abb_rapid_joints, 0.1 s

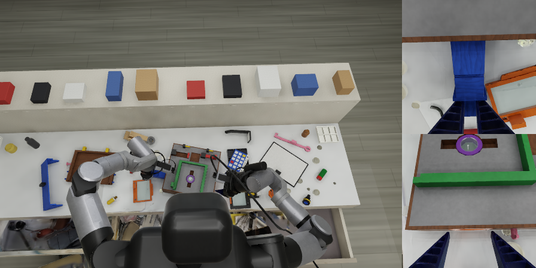R joints -19 -50 31 -103 -74 56 -142, 330 -128 45, 15 63 -76, 97 -23 0, 55. L joints -80 47 -97 -77 -92 -56 -39, 406 194 30, -1 -1 -100, -97 23 1, 16. Camera -1 -26 1341, 42 -2 -91, -4 -100 1
T_ROB_R: MoveAbsJ [-19.4,-49.9,31.2,-102.5,-74.4,56.4,-141.7], vmax, fine, tool0;
T_ROB_R: g_MoveTo 54.9;
T_ROB_L: MoveAbsJ [-80.1,47.3,-97.3,-77.4,-92.5,-55.8,-39.2], vmax, fine, tool0;
T_ROB_L: g_MoveTo 15.9;

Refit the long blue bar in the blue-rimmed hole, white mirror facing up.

T_ROB_R: g_MoveTo 55.6;
T_ROB_L: MoveAbsJ [-80.5,47.0,-97.4,-77.9,-92.9,-56.0,-40.3], vmax, fine, tool0;
T_ROB_L: g_MoveTo 13.0;
